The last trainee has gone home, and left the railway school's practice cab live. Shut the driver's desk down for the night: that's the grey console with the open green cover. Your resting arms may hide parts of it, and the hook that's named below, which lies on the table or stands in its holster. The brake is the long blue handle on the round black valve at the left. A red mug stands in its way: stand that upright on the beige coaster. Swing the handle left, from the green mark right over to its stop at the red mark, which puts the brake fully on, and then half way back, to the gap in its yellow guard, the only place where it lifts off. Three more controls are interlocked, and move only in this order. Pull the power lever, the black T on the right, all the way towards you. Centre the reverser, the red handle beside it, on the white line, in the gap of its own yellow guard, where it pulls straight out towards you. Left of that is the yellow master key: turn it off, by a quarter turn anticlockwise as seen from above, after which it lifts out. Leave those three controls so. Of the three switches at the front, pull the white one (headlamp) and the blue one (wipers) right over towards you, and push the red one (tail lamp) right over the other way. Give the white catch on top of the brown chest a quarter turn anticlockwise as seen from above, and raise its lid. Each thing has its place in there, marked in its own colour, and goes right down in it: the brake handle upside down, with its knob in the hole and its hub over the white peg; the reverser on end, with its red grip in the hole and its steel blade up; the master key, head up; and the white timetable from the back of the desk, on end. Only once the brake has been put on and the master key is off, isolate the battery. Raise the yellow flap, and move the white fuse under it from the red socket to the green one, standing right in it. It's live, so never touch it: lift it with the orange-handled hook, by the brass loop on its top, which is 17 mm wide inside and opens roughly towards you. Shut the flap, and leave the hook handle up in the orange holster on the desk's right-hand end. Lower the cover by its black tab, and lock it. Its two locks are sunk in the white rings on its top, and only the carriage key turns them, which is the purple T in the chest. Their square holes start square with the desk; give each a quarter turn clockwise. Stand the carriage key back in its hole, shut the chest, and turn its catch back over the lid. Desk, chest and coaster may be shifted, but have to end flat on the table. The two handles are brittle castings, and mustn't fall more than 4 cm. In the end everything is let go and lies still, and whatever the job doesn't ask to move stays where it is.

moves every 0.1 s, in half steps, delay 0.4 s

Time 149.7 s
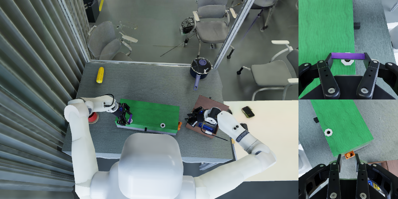C562 R558755357456585529555500584032e614691286 L468779362548587489519501598066e423679332

L506500504
L506500502e512496501
L506500502e512496501
L506500502
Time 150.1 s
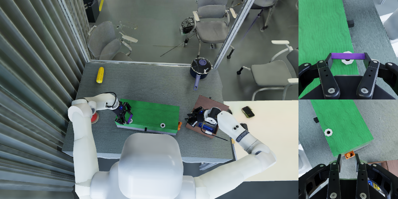C562 R558755357456585529555500584032e614691286 L468780362545587482535501594066e425681333

L506500502
L506500502
L506500502
L506500502
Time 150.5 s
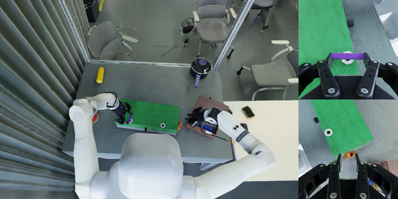C562 R558755357456585529555500584032e614691286 L468780362545587482536501593066e426680333

L506500502
L506500502502486500490
L506500500502472500490
L504482500502482498490
L502462500500494498490
L502444502500490498490
L502436500500486500490
L500444500500486500490
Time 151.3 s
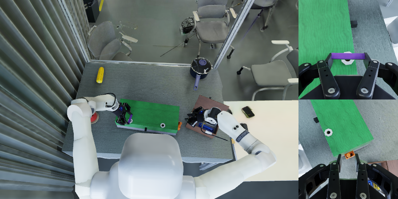C562 R558755357456585529555500584032e614691286 L468779362547587487525500597066e425678333

L500456502500490500490
L498478500
L498492498
L498500496
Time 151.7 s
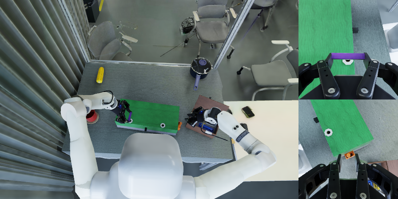C562 R558755357456585529555500584032e614691286 L469769362548587491517500598066e422670331

hold
hold
hold
L506504496e502502502
